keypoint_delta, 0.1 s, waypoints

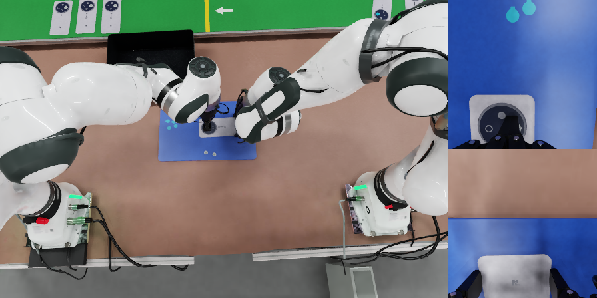R 49 1021 419, -28 96 -1, 5 0 -100, 73. L -58 1007 425, -2 100 -1, -5 0 100, 1. Camera 1029, 0 95 31, 100 0 0

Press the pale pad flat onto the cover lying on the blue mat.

R501503500501501486498500514 L502497503505500496504500505
